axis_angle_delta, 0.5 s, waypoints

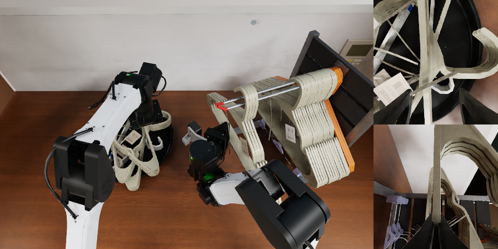R 440 -117 176, 87 -49 -2, 3 2 100, 6. L 490 144 126, 26 9 -96, 35 -93 1, 52. Camera -7 -7 779, 60 2 -80, 1 -100 -1

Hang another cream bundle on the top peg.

right position: 3.2 -7.6 0.2; rotation: 0.11 -0.34 0.93 2.9; gripper: 0.0
left position: 0.2 0.7 -1.6; rotation: 0.64 0.71 0.29 2.1; gripper: 2.8
